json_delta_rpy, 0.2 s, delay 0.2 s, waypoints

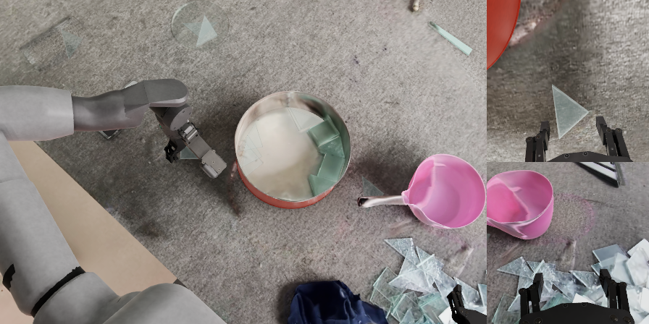R 467 -320 146, 79 24 -57, 29 -96 0, 72. L 328 350 33, 2 -1 -100, -100 3 -2, 61. Camera 153 4 1080, 22 20 -95, 67 -74 0

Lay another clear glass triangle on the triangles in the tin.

{"left": {"position": {"x": -0.1, "y": -0.4, "z": -8.9}, "rotation": {"roll": 0.2, "pitch": 0.7, "yaw": 0.0}}}
